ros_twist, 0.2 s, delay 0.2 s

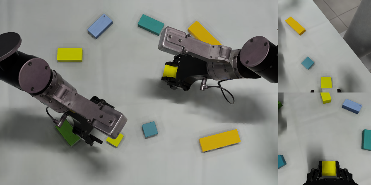R 401 -57 46, 16 62 -77, 97 -26 -1, 29. L 268 92 70, -25 -44 -86, -87 49 0, 53. Camera 149 2 865, 24 2 -97, 0 -100 -2

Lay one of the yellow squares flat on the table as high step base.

right_twist: {linear: {x: -0.003, y: 0.002, z: -0.039}, angular: {x: 0.00, y: 0.00, z: -0.02}}
right_gripper: {position: 0.000}
left_twist: {linear: {x: -0.004, y: -0.004, z: -0.001}, angular: {x: -0.02, y: 0.01, z: 0.00}}
left_gripper: {position: 0.052}
